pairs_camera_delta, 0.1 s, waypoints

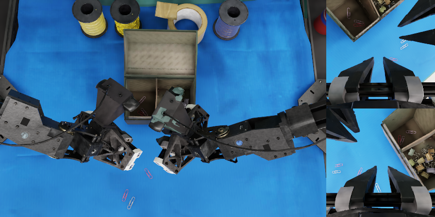R -2 65 677, -56 3 83, 50 -79 36, 16. L -84 68 657, 40 8 91, 76 53 -38, 16. Camera 781, 2 -23 -97

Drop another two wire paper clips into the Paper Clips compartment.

R: position x=+21 y=+28 z=+8 rotation rx=+1.0 ry=+0.6 rz=-3.3 grip=+1 | L: position x=-3 y=+41 z=+0 rotation rx=+0.7 ry=-0.8 rz=+0.0 grip=+1
